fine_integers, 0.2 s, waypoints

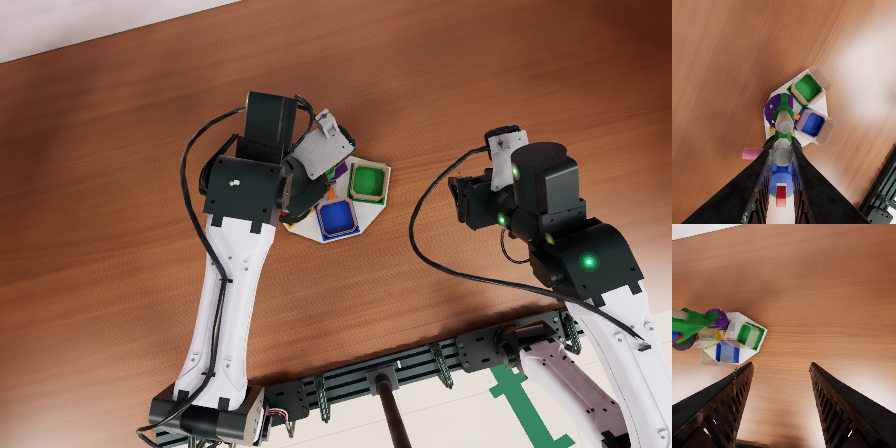R 303 -205 201, 51 13 -85, -1 -99 -16, 60. L 379 30 191, 12 -33 -94, -91 -40 2, 18. Camera 263 22 888, 4 -1 -100, -26 -97 0
30346,-20451,20113,-28828,809,-7913,5961,37901,2999,19069,24319,-15778,4167,1813

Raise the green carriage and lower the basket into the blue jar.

30379,-20422,20120,-28815,901,-7972,6040,38598,2254,25846,23990,-15778,5543,1528
